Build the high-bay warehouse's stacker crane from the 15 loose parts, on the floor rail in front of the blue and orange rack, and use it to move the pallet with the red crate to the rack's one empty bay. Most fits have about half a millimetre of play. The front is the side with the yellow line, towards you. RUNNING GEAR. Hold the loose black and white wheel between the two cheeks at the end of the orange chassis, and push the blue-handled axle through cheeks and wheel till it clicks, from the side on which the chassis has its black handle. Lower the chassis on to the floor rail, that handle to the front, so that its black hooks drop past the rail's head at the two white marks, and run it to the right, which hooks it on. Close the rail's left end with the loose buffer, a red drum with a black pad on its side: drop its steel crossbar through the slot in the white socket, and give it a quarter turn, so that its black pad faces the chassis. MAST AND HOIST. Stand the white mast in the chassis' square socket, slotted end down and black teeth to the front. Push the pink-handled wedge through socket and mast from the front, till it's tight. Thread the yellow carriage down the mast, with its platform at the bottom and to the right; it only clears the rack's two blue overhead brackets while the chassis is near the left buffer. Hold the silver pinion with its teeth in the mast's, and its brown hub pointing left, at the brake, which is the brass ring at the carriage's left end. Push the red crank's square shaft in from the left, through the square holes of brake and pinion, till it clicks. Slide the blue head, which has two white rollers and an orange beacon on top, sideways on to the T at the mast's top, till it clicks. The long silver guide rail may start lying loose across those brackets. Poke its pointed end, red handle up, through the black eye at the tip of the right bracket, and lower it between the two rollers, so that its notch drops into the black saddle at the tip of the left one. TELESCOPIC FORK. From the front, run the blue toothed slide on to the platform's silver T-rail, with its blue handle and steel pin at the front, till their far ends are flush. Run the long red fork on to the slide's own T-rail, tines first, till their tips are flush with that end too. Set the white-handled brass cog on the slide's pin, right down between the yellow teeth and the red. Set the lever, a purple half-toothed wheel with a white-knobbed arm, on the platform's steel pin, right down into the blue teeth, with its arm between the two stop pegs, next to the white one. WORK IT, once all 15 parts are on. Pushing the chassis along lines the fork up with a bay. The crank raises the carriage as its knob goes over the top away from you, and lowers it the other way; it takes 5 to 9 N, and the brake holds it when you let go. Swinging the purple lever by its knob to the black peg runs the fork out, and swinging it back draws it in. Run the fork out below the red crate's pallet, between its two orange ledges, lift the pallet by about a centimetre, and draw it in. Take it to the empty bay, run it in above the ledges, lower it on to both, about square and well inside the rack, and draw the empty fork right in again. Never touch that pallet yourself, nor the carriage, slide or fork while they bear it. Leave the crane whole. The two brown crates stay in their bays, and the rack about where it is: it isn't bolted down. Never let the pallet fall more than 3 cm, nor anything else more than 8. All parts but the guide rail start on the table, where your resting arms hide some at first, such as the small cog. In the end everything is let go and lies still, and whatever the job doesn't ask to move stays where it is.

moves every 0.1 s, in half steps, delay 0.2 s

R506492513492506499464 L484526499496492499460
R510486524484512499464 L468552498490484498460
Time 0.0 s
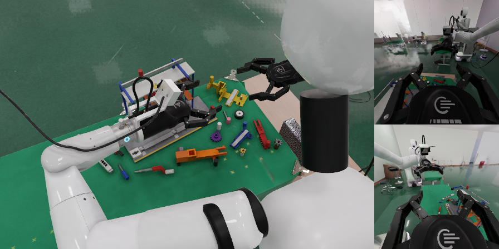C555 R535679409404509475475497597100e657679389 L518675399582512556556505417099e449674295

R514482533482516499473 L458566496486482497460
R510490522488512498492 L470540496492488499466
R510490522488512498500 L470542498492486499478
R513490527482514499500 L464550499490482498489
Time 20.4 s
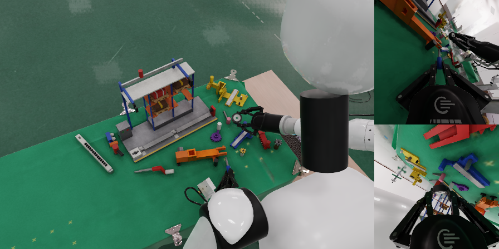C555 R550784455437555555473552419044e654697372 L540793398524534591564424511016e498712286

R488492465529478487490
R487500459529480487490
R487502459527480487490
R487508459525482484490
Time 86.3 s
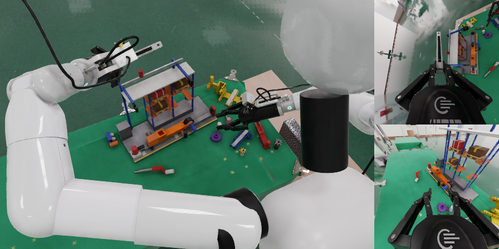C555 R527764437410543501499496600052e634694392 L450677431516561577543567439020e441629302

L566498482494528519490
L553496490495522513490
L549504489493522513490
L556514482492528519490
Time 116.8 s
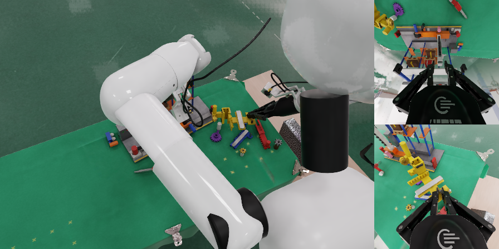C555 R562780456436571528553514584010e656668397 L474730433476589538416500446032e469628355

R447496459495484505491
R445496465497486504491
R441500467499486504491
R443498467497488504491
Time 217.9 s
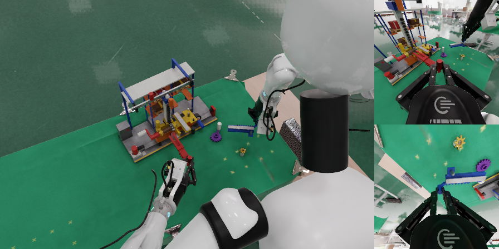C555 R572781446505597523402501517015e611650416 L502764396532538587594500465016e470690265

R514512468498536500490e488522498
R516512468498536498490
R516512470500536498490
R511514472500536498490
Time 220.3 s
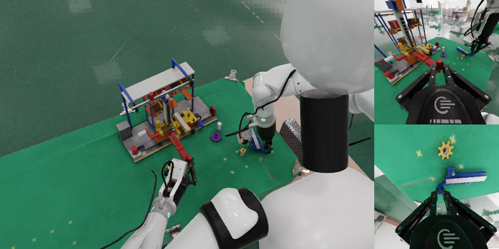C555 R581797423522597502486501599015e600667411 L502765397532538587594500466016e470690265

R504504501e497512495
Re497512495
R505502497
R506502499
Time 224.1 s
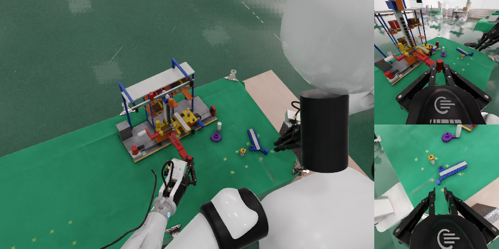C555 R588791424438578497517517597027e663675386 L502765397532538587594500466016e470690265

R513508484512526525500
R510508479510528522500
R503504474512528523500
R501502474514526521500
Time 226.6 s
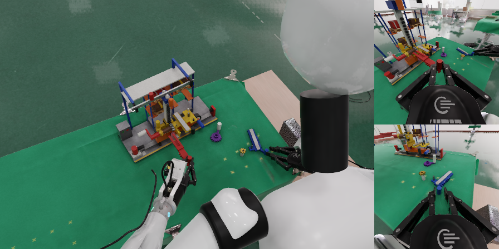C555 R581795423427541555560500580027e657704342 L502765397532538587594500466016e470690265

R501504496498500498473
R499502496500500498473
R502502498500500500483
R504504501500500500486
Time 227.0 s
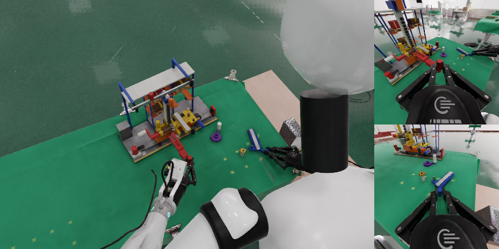C555 R579795423427542555560500580016e656704343 L502765397532538587594500466016e470690265

R500502500500500500486
R498502498500500500486
R498490498
R500478498
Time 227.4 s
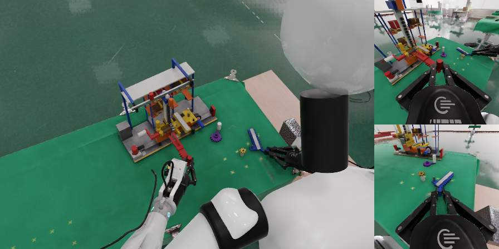C555 R580795424427541555560500580015e656704343 L502765397532538587594500466016e470690265

R504450501
R506432503
R506454501
R509490498
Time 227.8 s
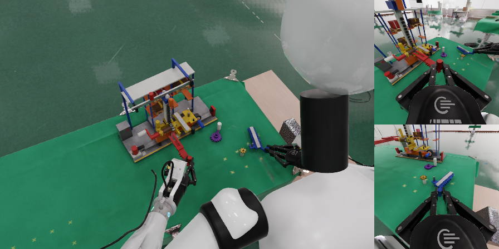C555 R579789423427541555560500580015e661701340 L502765397532538587594500466016e470690265

R506504499
R502498502
R501496504
R499496504
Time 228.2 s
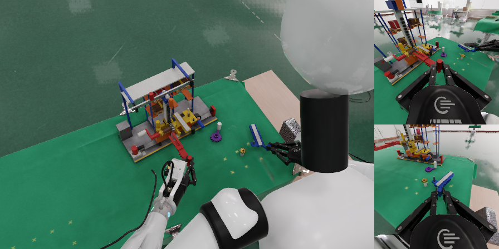C555 R580786423427542555560500580015e665697338 L502765397532538587594500466016e470690265

R500498502
R500498502
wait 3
R472488495500494500490
R445476490500488500490
R432472485500484500490
R435476486500484498490
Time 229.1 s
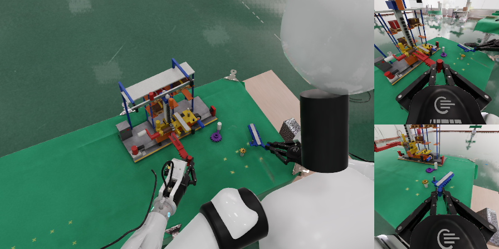C555 R576784423426541553558500581015e666696339 L502765397532538587594500466016e470690265

R435476486500484498490
R435474488500484500490
R435480488500486500490
R431484487502486498490
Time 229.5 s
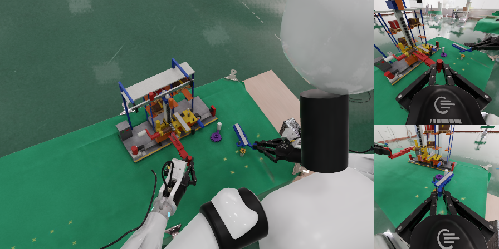C555 R563778420421541545549501587015e667695344 L502765397532538587594500466016e470690265

R432486485500486498490
R431490487500486500490
R431494489502486500490
R429498489502488500490
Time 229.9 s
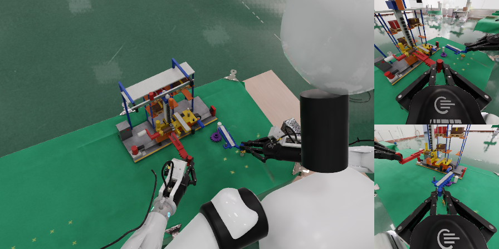C555 R549775417417542537541501591015e665696350 L502765397532538587594500466016e470690265

R429500487500488500490
R433498487500490500490
R445498492502492500490
R455500492500494500490
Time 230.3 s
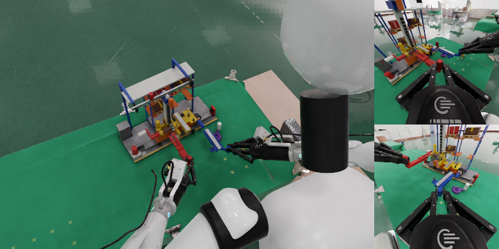C555 R535775414414542530533501594015e660699357 L502765397532538587594500466016e470690265

R472504495
R479504502500496498490
R481504505
R482504509
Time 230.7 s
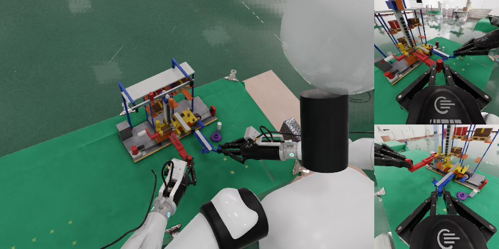C555 R528775413413542527530501596015e656700361 L502765397532538587594500466016e470690265

R484506507
R485506505
R487504504500498500490
R487504504
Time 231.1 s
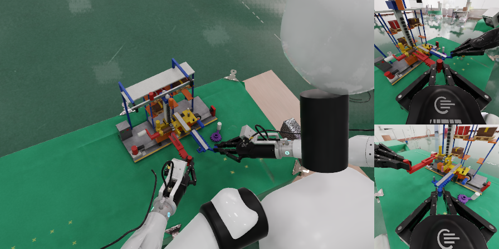C555 R524775415413542526529501596015e654701364 L502765397532538587594500466016e470690265

R489504504
R492502500
R498504498
R501504496
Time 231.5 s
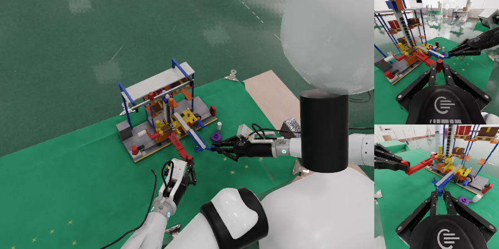C555 R522776416413541525528500596015e652702366 L502765397532538587594500466016e470690265

R501502496
R501502496
R501504496
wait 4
R497500504
R495500507502498500490
R494498509
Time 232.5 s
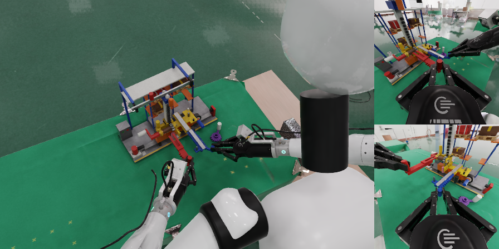C555 R522776416413542525528501596015e652702366 L502765397532538587594500466016e470690265

R494498509
R493496507
R495498507
R494498511
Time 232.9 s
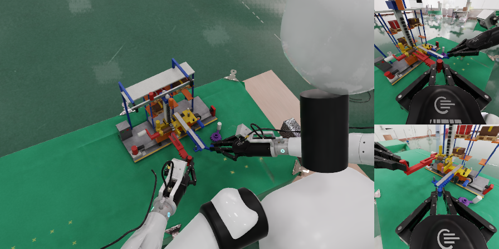C555 R521776417412542525527500596015e651702367 L502765397532538587594500466016e470690265

R493498515
R500500500
R500500500
hold
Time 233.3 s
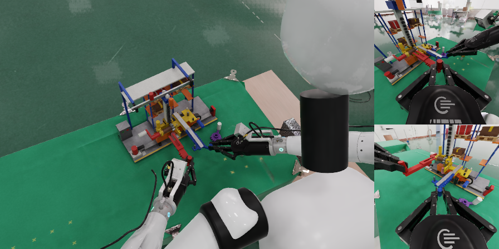C555 R520776418412542524527500596015e650702368 L502765397532538587594500466016e470690265

R497498504
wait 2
R501498504500498500490
R503498505500496500490
R507498507500496498490
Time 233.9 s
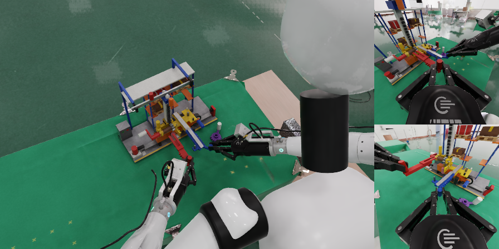C555 R520777417412541524527500596015e650702368 L502765397532538587594500466016e470690265

R507498507500496498490
R507498507500496498490
R507498505500496500490
R506500503
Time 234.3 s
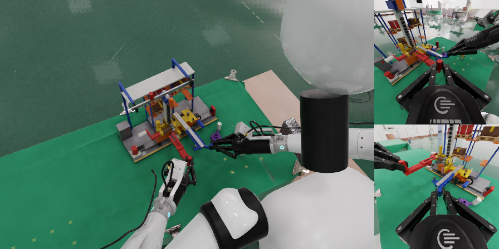C555 R521776418412542522524500597015e650701370 L502765397532538587594500466016e470690265

hold
hold
hold
hold
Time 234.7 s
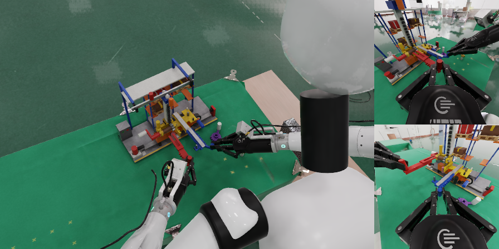C555 R521776419412542521523500597015e650700372 L502765397532538587594500466016e470690265

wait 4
R500498502
R499498504
R499500504
R497500506
R494500509
R492500513
R491500515
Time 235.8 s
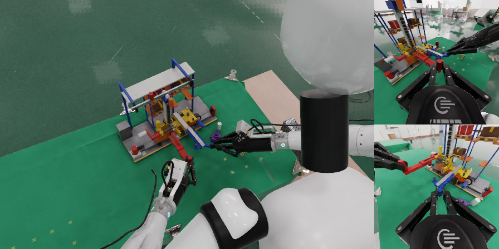C555 R521776419412542520522500597015e650700373 L502765397532538587594500466016e470690265

R491500515
R500500500
R500500500
hold
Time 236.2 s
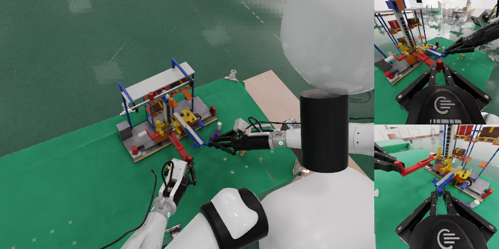C555 R520776421412542521523500597015e648700374 L502765397532538587594500466016e470690265

hold
hold
hold
R495500505
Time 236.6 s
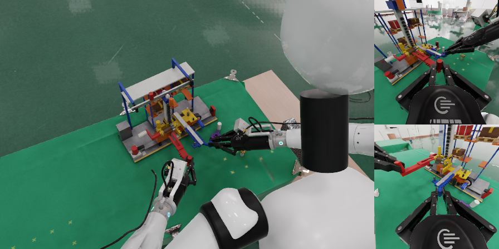C555 R520776421412542521523500597015e648700374 L502765397532538587594500466016e470690265

R492500511
R494500511
R494500509
R492500511
R492500511
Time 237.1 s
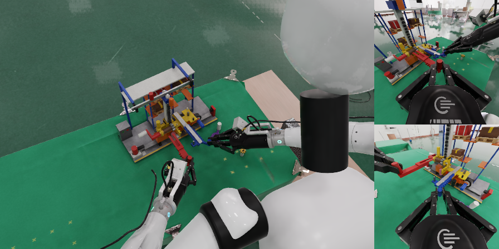C555 R519776423412542521523500597015e647700375 L502765397532538587594500466016e470690265

R492500511
R492500511
R494500509
R494500509
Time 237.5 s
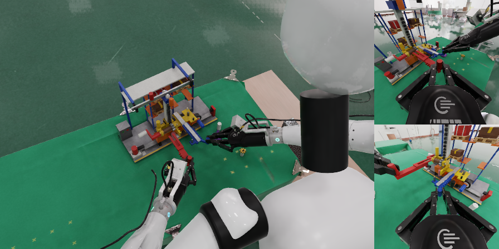C555 R517776425412542521523500597015e645700377 L502765397532538587594500466016e470690265

R492500511
R492500511
R492500511
R492500511
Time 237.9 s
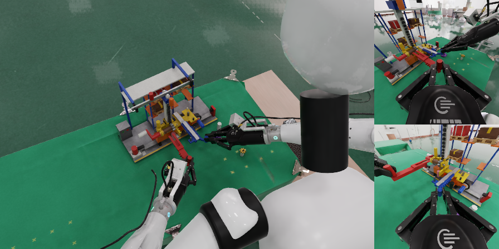C555 R516776427412542521523500597015e643700378 L502765397532538587594500466016e470690265

R492500509
R492500509
R492500511
R492500509
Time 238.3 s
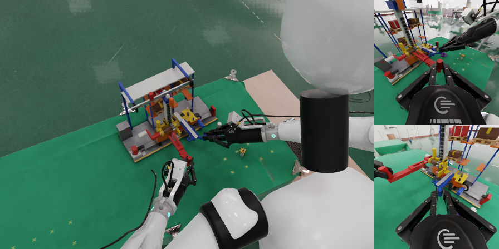C555 R514776429412542521523500597015e641700380 L502765397532538587594500466016e470690265

R492500509
R492500511
R492500509
R492500509
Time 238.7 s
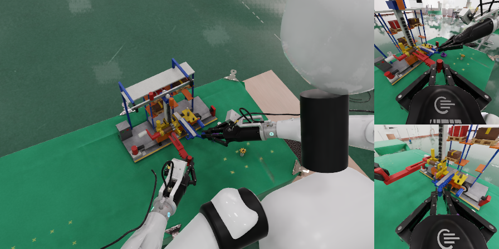C555 R513776431412542521523500597015e639700381 L502765397532538587594500466016e470690265

R492500511
R492500509
R492500509
R492500511
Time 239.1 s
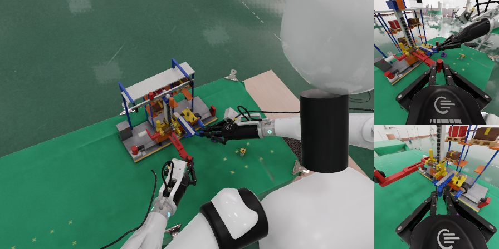C555 R511776433412542521523500597015e637700382 L502765397532538587594500466016e470690265

R492500509
R492500509
R492500511
R492500509
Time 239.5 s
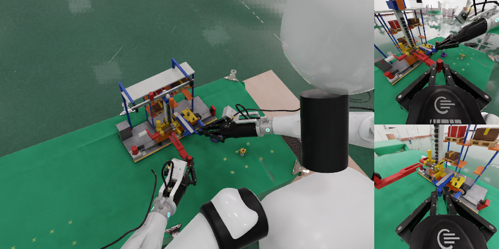C555 R510776435412542521523500597015e635700384 L502765397532538587594500466016e470690265

R492500509
R490500510
R492500509
R492500509502500500490
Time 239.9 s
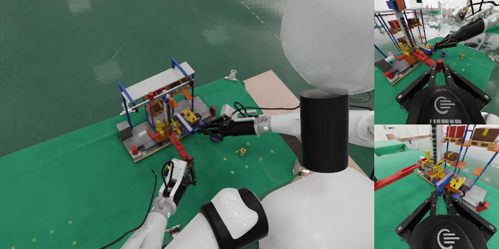C555 R509776438412542521523500597015e633700385 L502765397532538587594500466016e470690265

R492500509
R490500508
R493500507
R493500507
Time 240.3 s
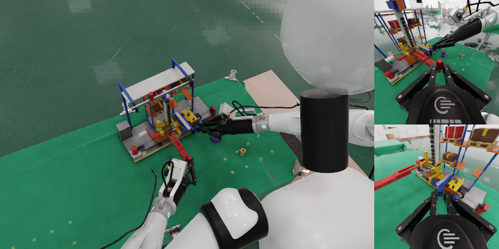C555 R507776440412542521523499597015e630700386 L502765397532538587594500466016e470690265

R495500503
hold
hold
hold
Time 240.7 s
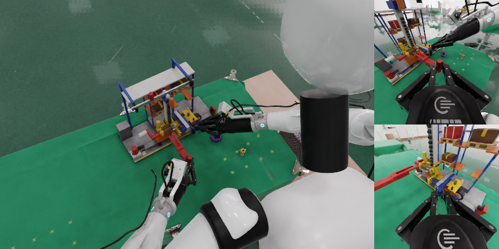C555 R506776441412542521523499597015e628700386 L502765397532538587594500466016e470691266

L521510518
L542520534
L546518535500498500490
L546518535
L548520539500496500490
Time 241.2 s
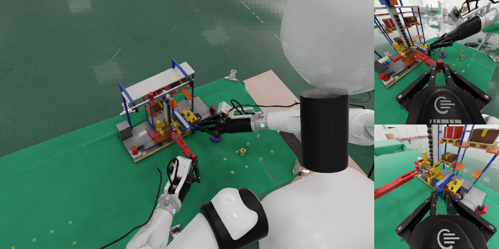C555 R506776441412542521523499597015e628700386 L506767400531538587594500466016e473694268

L544518535
L533514533
L520516532
L516514532
